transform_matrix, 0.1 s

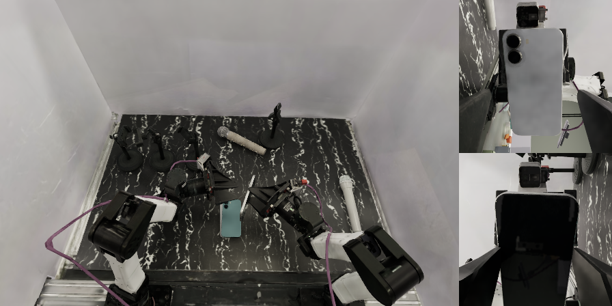R 286 -50 176, 70 72 -1, -1 0 -100, 71. L 299 14 177, 23 -97 1, -1 0 100, 90. Camera -82 36 943, 57 -1 -82, 1 -100 2
right matrix: 0.716 -0.012 0.698 0.286 -0.698 0.004 0.716 -0.050 -0.012 -1.000 -0.005 0.176; gripper: 0.071
left matrix: 0.972 -0.011 0.233 0.299 0.233 0.003 -0.972 0.014 0.010 1.000 0.006 0.177; gripper: 0.090

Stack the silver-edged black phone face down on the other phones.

right matrix: 0.713 -0.011 0.701 0.287 -0.701 -0.001 0.713 -0.050 -0.007 -1.000 -0.008 0.176; gripper: 0.030
